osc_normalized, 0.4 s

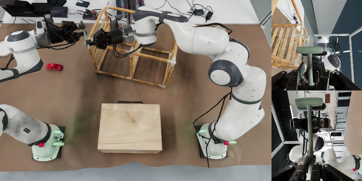R 373 205 476, -32 95 4, -2 4 -100, 12. L 454 237 482, 31 -95 -5, 2 -5 100, 43. Camera -205 -8 1160, 42 -2 -91, -2 -100 2

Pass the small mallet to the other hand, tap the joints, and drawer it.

[0.002, 0.000, 0.000, 0.000, 0.000, 0.000, 1.00, 0.002, 0.000, -0.001, 0.000, 0.000, 0.000, 0.01]
